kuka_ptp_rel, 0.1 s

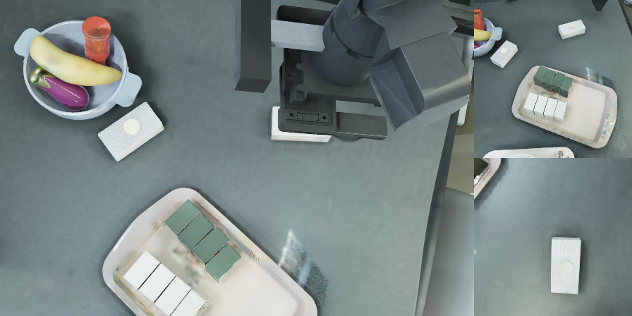R joints 22 93 73 -70 12 111, -176 -232 114, 18 10 -98, 25 -97 -6, 74. L joints -1 73 70 -41 -1 0, -38 136 231, -8 -73 -68, -99 11 0, 74. Camera -117 12 700, 7 -26 -96, -97 -26 0

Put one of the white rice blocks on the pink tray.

R: PTP_REL {A1 0.02, A2 -0.04, A3 0.05, A4 -0.13, A5 -0.06, A6 -0.15}
